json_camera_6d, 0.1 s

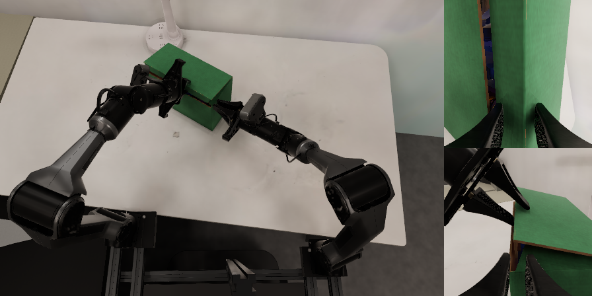R -7 -119 775, -84 -47 25, 54 -75 39, 12. L -109 -178 786, 37 -34 86, 38 -80 -47, 24. Camera 878, 0 -34 -94
{"right": {"position": [-0.007, -0.119, 0.775], "rotation": [0.000, -0.463, -0.886, 0.535, -0.749, 0.392], "gripper": 0.012}, "left": {"position": [-0.109, -0.178, 0.786], "rotation": [-0.848, -0.502, 0.168, 0.377, -0.795, -0.475], "gripper": 0.024}}

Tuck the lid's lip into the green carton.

{"right": {"position": [-0.010, -0.121, 0.763], "rotation": [0.015, -0.447, -0.894, 0.528, -0.756, 0.387], "gripper": 0.011}, "left": {"position": [-0.111, -0.171, 0.800], "rotation": [-0.850, -0.498, 0.173, 0.379, -0.805, -0.456], "gripper": 0.024}}
